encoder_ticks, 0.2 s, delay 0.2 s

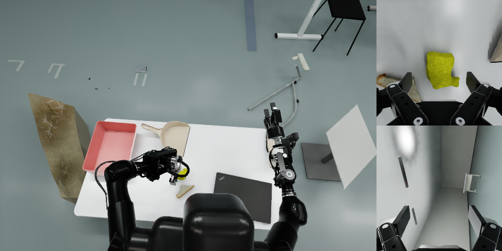R joints 43 -24 65 53 -43 7 15, 641 -315 357, 95 19 23, 24 2 -97, 87. L joints -78 19 7 -76 -36 38 41, 372 109 48, 9 -14 -99, 98 -14 11, 87. Camera -16 47 1278, 49 2 -87, 7 -100 2
2540,1779,2793,2656,1554,2126,2223,87,1164,2261,2128,1178,1639,2485,2511,87

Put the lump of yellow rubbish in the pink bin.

2540,1779,2793,2656,1554,2126,2223,87,1171,2252,2132,1189,1640,2480,2504,87
